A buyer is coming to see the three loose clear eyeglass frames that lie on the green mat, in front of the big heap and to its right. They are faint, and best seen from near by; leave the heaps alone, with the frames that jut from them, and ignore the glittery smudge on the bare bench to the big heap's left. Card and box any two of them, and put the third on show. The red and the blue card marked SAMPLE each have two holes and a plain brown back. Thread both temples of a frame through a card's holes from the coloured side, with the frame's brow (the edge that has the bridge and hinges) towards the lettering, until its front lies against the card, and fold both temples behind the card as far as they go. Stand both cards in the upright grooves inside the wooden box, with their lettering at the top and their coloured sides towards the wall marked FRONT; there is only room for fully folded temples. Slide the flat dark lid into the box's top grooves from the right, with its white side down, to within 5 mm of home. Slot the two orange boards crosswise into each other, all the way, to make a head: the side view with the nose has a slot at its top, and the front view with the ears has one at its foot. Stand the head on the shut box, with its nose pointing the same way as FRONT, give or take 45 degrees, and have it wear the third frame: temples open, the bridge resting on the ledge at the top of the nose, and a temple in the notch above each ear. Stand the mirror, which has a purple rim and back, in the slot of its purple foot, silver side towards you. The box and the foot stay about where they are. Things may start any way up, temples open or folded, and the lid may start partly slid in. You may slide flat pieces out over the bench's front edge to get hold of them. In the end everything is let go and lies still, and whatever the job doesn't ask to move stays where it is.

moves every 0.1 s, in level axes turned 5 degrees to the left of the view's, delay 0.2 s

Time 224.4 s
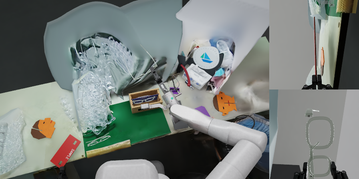C554 R544571366459476588482408466046e623548261 L414638264486498599503600502002e432573156

L497507500499500502499
L497507499499500502499
L496506500
L497503500500500502499
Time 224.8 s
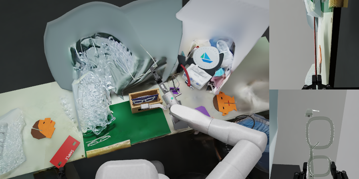C554 R544571366459476588482408466046e623548261 L412641264485500599501600500002e431575157

L498503500
L499504501
L500505501
L501504501
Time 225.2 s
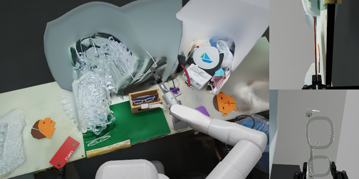C554 R544571366459476588482408466046e623548261 L411643264485500599499600500002e431576158

L501505501
L500505501
L501505500
L501504500
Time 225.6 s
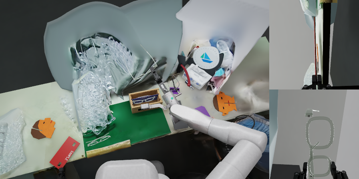C554 R544571366459476588482408466046e623548261 L411645264485500599499600500002e431577159

L501504501
L501504501
L502505501
L502504501
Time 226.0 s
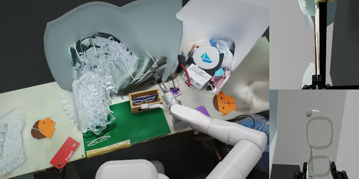C554 R544571366459476588482408466046e623548261 L411647263485500599499600500002e431579159

L501502501500500500514
L501500500500500500512
L501500500500500500509
hold
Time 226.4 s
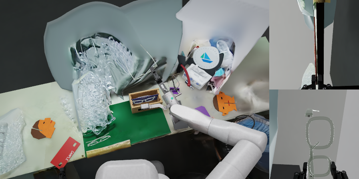C554 R544571366459476588482408466046e623548261 L411647264485500599498600500013e431579160

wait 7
L499500502500499499500
L499501503
L498500505
L498500505
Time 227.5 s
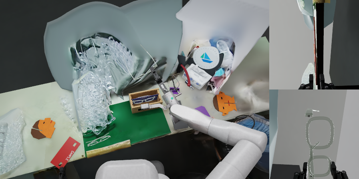C554 R544571366459476588482408466046e623548261 L411648264484500599499600500013e432580160

L498500505501500499500
L498500503501500499487
L499500502500500500487
L499500501500500500494
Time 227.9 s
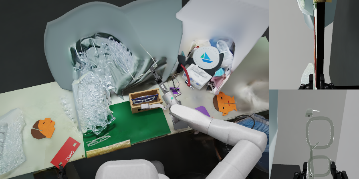C554 R544571366459476588482408466046e623548261 L411648266484500599500600501006e431580160

hold
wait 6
R484506496497497504490e496505504
R444520482489488513490e485518514
R397532460481478525490e471535522
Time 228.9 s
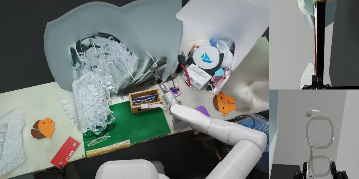C554 R539573365457477587488406470046e619553264 L411648266484499599500600501002e431581161

R370532438475473533490e458550524
R371522427472473537490e453556517
R395506431474478534490e456551508
R435499453483487523490e470535501
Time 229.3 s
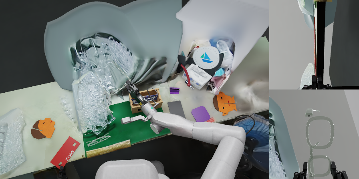C554 R493583342438481576536407507046e608565269 L411648266484499599500600501002e431581161

R473498479493495510490e486516499
R494501495498499502490
hold
hold
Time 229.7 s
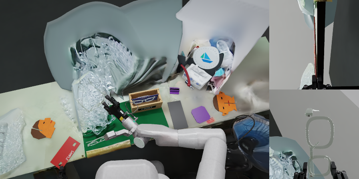C554 R482582333435480573548414519046e600574271 L411648266484499599500600501002e431580160

hold
L500494499
L500488498
L501483498
L501489499
L501489499
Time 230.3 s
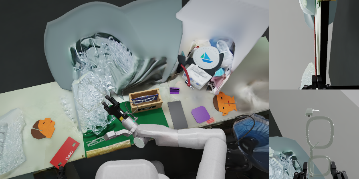C554 R482582333435480573548415520046e600574271 L410644265484500599501600500002e431578159

L501485499
L501482499
L501489499
L500495500
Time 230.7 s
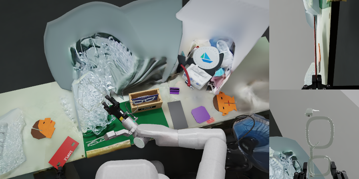C554 R482582333435480573548415520046e600574271 L411640265484500599501600500003e431575157

L500497500
L501497501
L501497501
L501498501
hold
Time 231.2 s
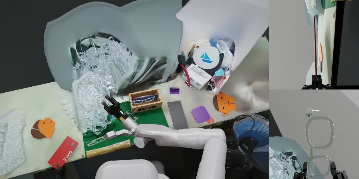C554 R482582333435480573548414520046e600574271 L411639265484500599500600500003e431573157

hold
L499497502500502500499e496499501
L494491509501507500499e484497504
L487483519503513501499e469495510
L483474528504518501499e456493517
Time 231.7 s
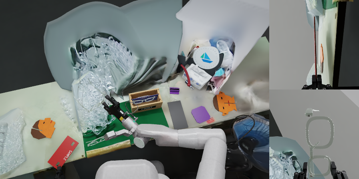C554 R482582333435480573548414520046e600574271 L409637267491498600501600502003e425572159

L484465536504523501499e449489524
L490457543504526502499e445486532
L496451546504528502499e446483538
L505448545504528501499e450482542
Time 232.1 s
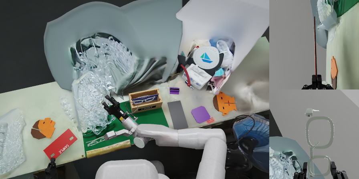C554 R482582333435480573548414520046e600574271 L405624280519494598502600506003e410568167

L511449542503526500499e457481543
L516455534502523500499e467483539
L515465526502518501499e476487532
L510479515501511500499e486492520
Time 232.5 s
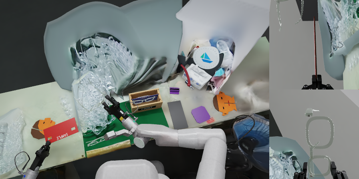C554 R482582333435480573548414520046e600574271 L410602297556489582506599510003e393562182

L504491506500505500499e495497509
L500498502
hold
hold
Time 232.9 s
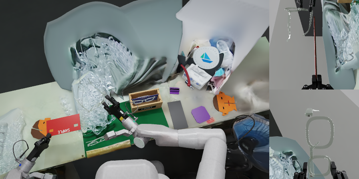C554 R482582333435480573548414520046e600574271 L412599300561489578506599509003e389559188

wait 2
L501501501500500501499e500501500
L501503504502499504499e501504501
L501504510505498507499e501509503
L501506515508498511499e501514506
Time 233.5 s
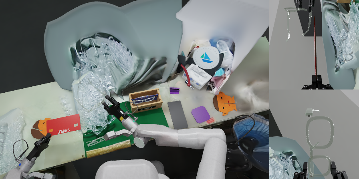C554 R482582333435480573548414520046e600574271 L412599301562490578504599510003e389561188

L501506520510498514499e501517509
L502504525513497516499e501520512
L503501530515497518499e502522515
L503498534517496520499e502523518
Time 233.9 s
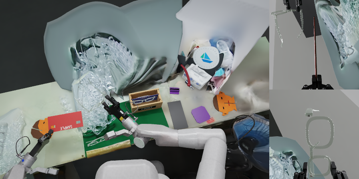C554 R482582333435480573548414520046e600574271 L413603309561491578480594526003e389567193

L504492539521496522499e502523522
L507486541523497523499e502523526
L509479542525497523499e502521529
L510472542527496523499e503518531
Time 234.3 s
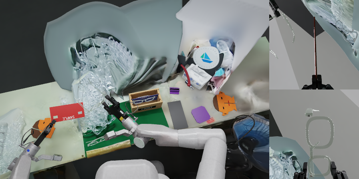C554 R482582333435480573548414520046e600574271 L416600324561489578449570550003e390576202

L513466541528497523499e503516533
L517460538529498522499e503513535
L519456534530499521499e503509536
L522454529530499521499e503506536
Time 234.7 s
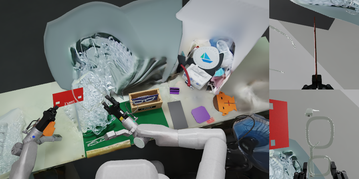C554 R482582333435480573548414520046e600574271 L421590338563481575431531566003e391581213

L523453524529500520499e502502534
L524454518528501518499e502500532
L522458514526501517499e502498530
L521462510523501515499e502496526
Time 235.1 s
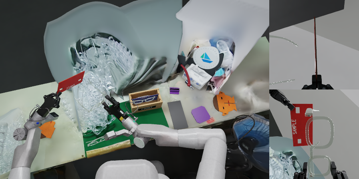C554 R482582333435480573548414520046e600574271 L430573347571472565430480568003e391582226

L519467506520501512499e502495522
L516474503517502510499e502495518
L511482502512502507499e501496514
L506489502507501504499e501498508
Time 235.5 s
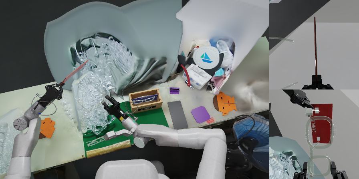C554 R482582333435480573548414520046e600574271 L438560350578469554438448559003e392581235

L503495501e501500503
L501498500
hold
hold
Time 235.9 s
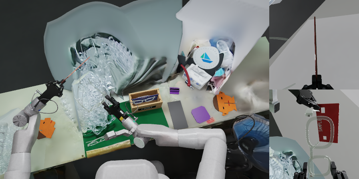C554 R482582333435480573548414520046e600574271 L439557350580469552441442556003e392580237

hold
L502501497
L503502495
L504503495
L503503496
L502503496
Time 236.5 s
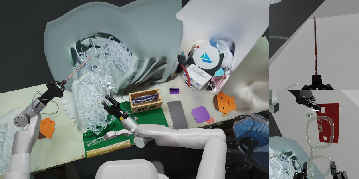C554 R482582333435480573548414520046e600574271 L441558349580469552441442556003e392580237

L502503496e495494495
L501502497e495493496
L502503496
L502503496
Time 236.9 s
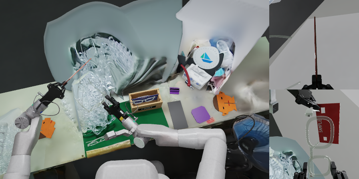C554 R482582333435480573548414520046e600574271 L441558348580469552441442556003e391579235

L503503496
L502502496
L502502496
L502502496
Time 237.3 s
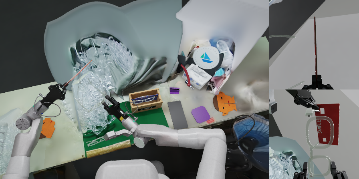C554 R482582333435480573548414520046e600574271 L442559346580469552441442556003e390578234

L502503496
L502502496e495493496
L501502498e495492498
L501502499
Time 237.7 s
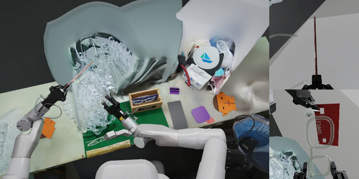C554 R482582333435480573548414520046e600574271 L443560345579468552440442556003e389578233

hold
hold
hold
hold
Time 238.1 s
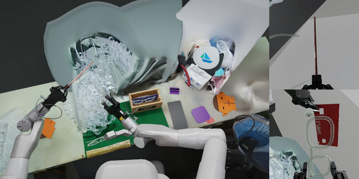C554 R482582333435480573548414520046e600574271 L443560345580469552441442556003e388576232

L502502496
L504505492
L504508490500500500499
L504508489
L503508489501500499499
L502508489
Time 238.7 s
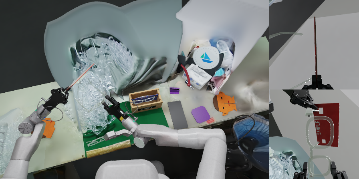C554 R482582333435480573548414520046e600574271 L445562341579468552440442555003e388576229

L501508489500501499499
L501507489
L501507490499501498499
L501506490498500496499
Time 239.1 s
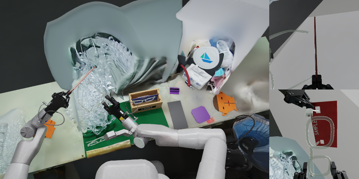C554 R482582333435480573548414520046e600574271 L445564337579466551440443555003e387575226

L502507490496500495499
L503508490496499495499
L504508490495499496499
L505508490494499496499
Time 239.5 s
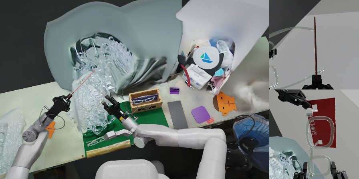C554 R482582333435480573548414520046e600574271 L445567334576463554435450557003e386574222

L506507490491500497499e497493486
L508508490489501498499e495488486
L509506490489500498499
L510506490488500498499
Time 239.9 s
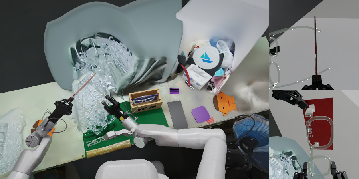C554 R482582333435480573548414519046e600574271 L447568331573465558432459561002e385570218

L508505492492501499499
L507505493495502499499
L506504494495501498499
L509504492494501498499
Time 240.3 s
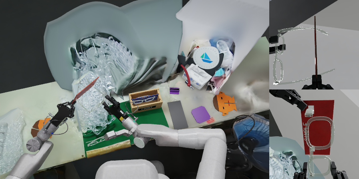C554 R482582333435480573548415520046e600574271 L449569329572470562431469565002e382563216

L507503494495501498499
L506503494497502499499
L505502495
L505502495499502500499
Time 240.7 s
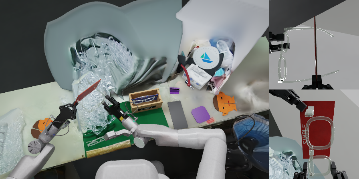C554 R482582333435480573548415519046e600574271 L451571326572472563431475568003e382561215

L504502496498502500499
L504502496498502499499
L504502496
L504501497
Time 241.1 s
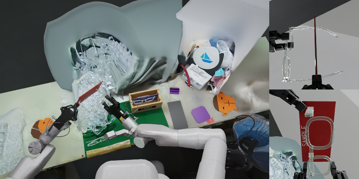C554 R482582333435480573548415519046e600574271 L453571325573472562432476570003e381560215

L503501497500501500499
L504501496
L504501495499501500499
L504501495
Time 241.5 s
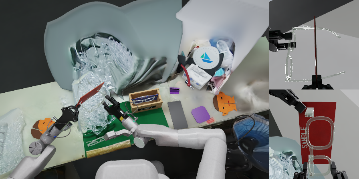C554 R482582333435480573548415519046e600574271 L454572324574473561433477571003e381560214

L504501496500501500499
L504501496500502500499
L504501496
L503500497
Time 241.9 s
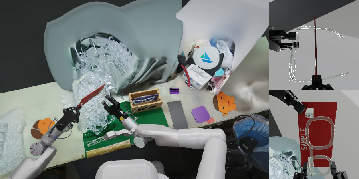C554 R482582333435480573548415519046e600574271 L455572322575473561434478572003e381559214

L502500498
L502500498
L502500498
L502500498
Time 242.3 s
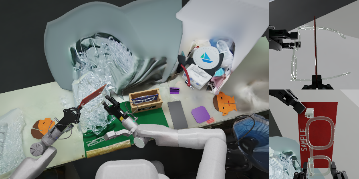C554 R482582333435480573548415519046e600574271 L456572322575473560434478572003e381559214

L501500498
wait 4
L503501497
L506501494501499500499
L507502493502498500499
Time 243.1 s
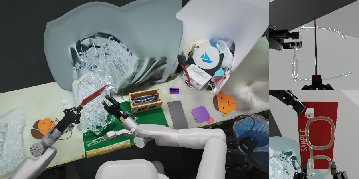C554 R482582333435480573548415519046e600574271 L456572321575473560434477572003e381560213

L506502493
L505501494501499499499
L504501494
L504501495501499499499
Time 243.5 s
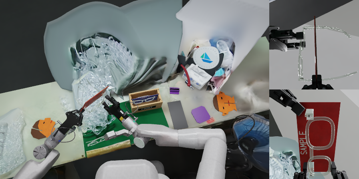C554 R482582333435480573548415519046e600574271 L459573318574472561433475570003e382561211

L503501497
L503501497
L503500497
L503501497
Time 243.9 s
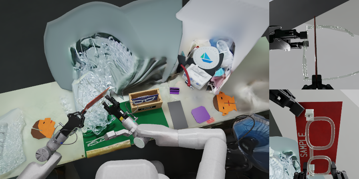C554 R482582333435480573548415520046e600574271 L460574317574471561432475569003e382562210

L503501498
L503501498
L503501497
L503501497
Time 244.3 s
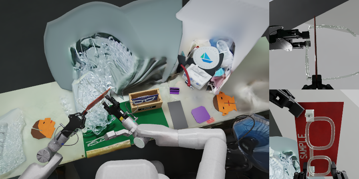C554 R482582333435480573548415519046e600574271 L461574316573471561432475569003e383563209

L503501497
L502500498
L502500498
L503501498
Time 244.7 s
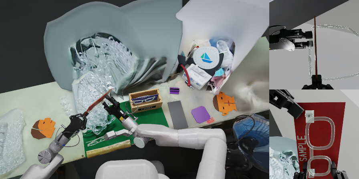C554 R482582333435480573548415519046e600574271 L463574314574471561432475569003e383563208

L503501497
L503501497
L502501499
hold
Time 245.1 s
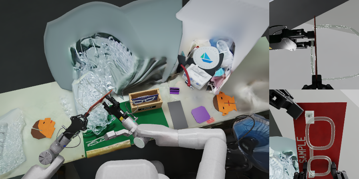C554 R482582333435480573548415519046e600574271 L463575313573471561432475569002e383564208

hold
hold
L502501498500499501499
L503501498501498501499
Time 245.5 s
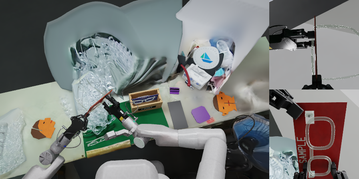C554 R482582333435480573548415519046e600574271 L464575313573471562432475569002e383564207

L502500498501499500514
L501500499500500500508
L500499500500500500505
hold
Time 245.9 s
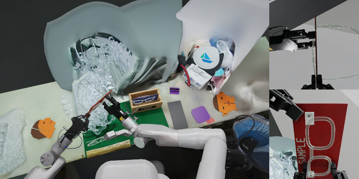C554 R482582333435480573548414520046e600574271 L465574312573470562431474568010e384565206

L498502501
L499502501
L499501501
L497501498
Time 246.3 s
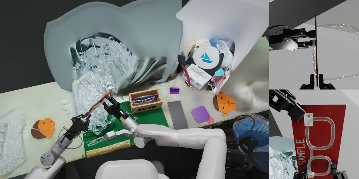C554 R482582333435480573548414520046e600574271 L465575312573471562431474568009e384565206

L495502497
L495503496
L495502496
L495502496
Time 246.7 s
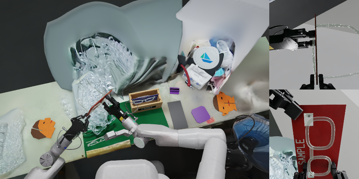C554 R482582333435480573548414520046e600574271 L463575312573471562431474568009e384564205

L496502497
L496502497
L496502497
L496502497
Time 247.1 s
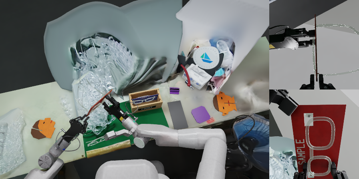C554 R482582333435480573548414520046e600574271 L462576310573471562431474568009e384563204

L496502497
L496501497
L496502498
L496502497e504506493
